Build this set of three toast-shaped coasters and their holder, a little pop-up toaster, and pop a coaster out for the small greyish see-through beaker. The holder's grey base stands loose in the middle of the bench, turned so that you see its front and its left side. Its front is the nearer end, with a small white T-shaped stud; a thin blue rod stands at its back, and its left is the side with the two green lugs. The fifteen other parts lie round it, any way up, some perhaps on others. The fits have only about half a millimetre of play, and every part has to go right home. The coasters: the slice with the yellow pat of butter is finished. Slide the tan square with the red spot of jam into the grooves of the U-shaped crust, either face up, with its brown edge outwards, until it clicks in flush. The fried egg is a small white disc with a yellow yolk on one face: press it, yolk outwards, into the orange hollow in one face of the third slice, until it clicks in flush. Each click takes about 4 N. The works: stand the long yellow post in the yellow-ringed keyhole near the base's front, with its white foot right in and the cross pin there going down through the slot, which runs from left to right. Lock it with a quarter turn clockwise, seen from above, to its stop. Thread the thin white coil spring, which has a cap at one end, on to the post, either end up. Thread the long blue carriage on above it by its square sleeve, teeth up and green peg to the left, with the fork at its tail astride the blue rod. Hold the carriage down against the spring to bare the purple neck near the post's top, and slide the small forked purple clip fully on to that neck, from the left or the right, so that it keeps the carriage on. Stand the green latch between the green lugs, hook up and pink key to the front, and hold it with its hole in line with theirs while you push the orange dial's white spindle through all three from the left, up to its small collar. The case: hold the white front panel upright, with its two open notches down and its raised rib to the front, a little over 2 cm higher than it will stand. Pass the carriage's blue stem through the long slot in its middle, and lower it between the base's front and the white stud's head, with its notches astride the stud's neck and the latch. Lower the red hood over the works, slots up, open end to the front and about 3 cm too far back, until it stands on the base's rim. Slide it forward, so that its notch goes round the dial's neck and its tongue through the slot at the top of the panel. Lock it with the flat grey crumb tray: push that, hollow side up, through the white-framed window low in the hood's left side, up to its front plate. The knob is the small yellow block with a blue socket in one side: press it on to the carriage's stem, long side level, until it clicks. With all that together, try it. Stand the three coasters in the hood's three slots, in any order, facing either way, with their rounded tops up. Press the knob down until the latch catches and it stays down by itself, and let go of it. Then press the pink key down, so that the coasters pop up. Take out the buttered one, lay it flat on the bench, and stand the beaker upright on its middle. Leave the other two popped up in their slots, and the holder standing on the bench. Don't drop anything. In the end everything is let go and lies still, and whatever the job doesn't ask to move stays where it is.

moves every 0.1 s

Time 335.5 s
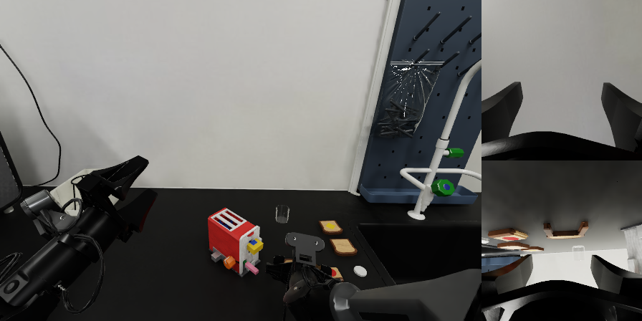C523 R537620359523552582404497529078 L462546337541463583490589544085

R496507510501497495500 L504501499500502497500
R497507510501498495500 L504502500500502498500
R496506509502498496500 L504503501500501499500
R497503508502497496500 L505506503
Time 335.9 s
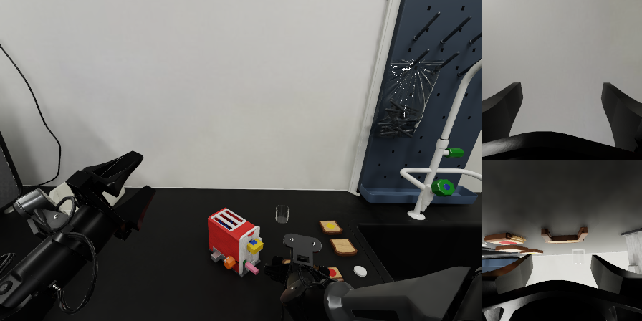C523 R537622361524552582404498529078 L461544336540460583495589545085

R498501506502497496500 L505508504
R498500506502497496500 L506509504
R497500506502497496500 L506509504
R497500506502497496500 L506509504
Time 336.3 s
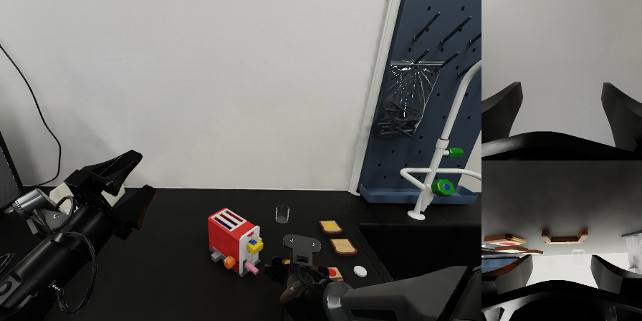C523 R537623361524552582404499529078 L462543336539459582496589546085

R498499506502498496500 L505509504
R499498504502498497500 L504509504
R499498502 L503507503
L502504501
